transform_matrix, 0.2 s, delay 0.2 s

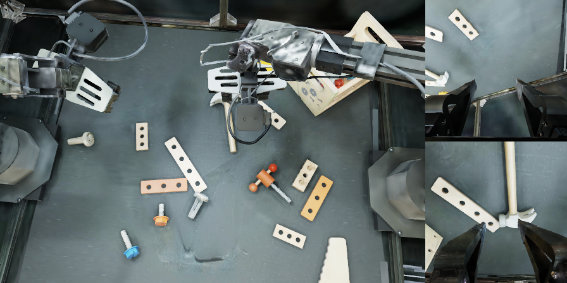R 165 -60 99, -2 -1 -100, -10 99 -1, 39. L 138 227 167, 42 -15 -89, 43 90 5, 60. Camera -122 -21 711, 29 3 -96, 9 -100 0
right matrix: -0.994 -0.104 -0.024 0.165 -0.103 0.995 -0.009 -0.060 0.025 -0.007 -1.000 0.099; gripper: 0.039
left matrix: -0.798 0.432 0.421 0.138 0.409 0.900 -0.149 0.227 -0.443 0.053 -0.895 0.167; gripper: 0.060

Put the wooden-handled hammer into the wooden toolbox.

right matrix: -0.985 -0.171 0.000 0.164 -0.171 0.985 -0.009 -0.044 0.001 -0.009 -1.000 0.082
left matrix: -0.798 0.432 0.420 0.138 0.409 0.900 -0.148 0.228 -0.442 0.054 -0.895 0.167
